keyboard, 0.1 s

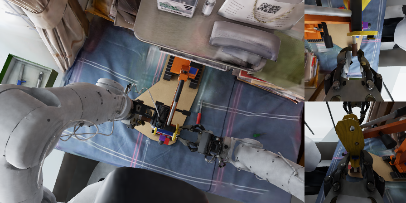R 95 991 53, -94 9 32, 32 -2 95, 29. L -32 954 99, 38 92 -10, -32 3 -95, 16. Camera 1192, 0 99 16, 100 0 0

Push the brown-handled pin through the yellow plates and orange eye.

R> x1 L> k2 j1 x16
